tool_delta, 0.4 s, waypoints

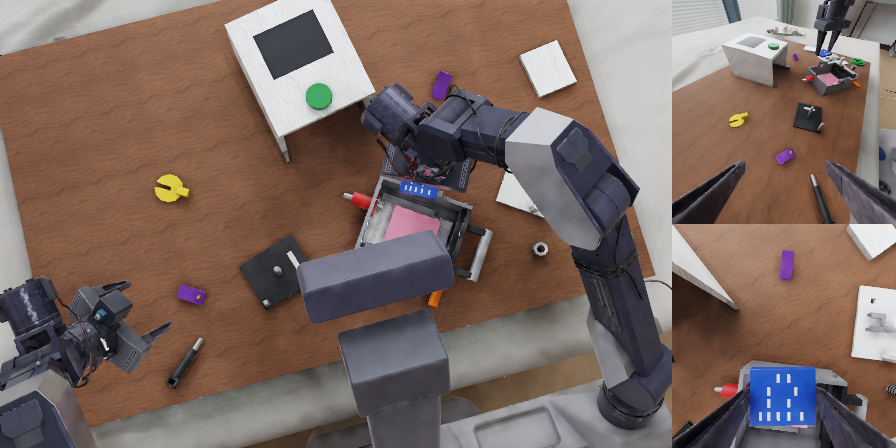R 125 1207 252, 0 100 0, 98 -1 -21, 55. L -262 1152 59, 46 79 41, 73 -7 -68, 77. Camera 1342, 0 99 15, 100 0 0

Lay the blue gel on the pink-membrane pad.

R448504516501500508460 L500500500500500500501
